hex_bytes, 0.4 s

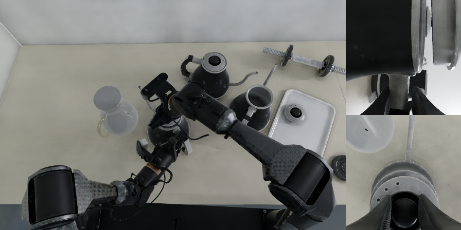R -42 655 299, -29 91 29, 71 0 70, 29. L 2 716 235, 56 25 79, 22 -96 15, 23. Camera 869, -3 92 40, 100 3 0

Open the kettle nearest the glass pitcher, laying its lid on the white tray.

8027FF8088067EB809FFF8098008037F9803812FFF
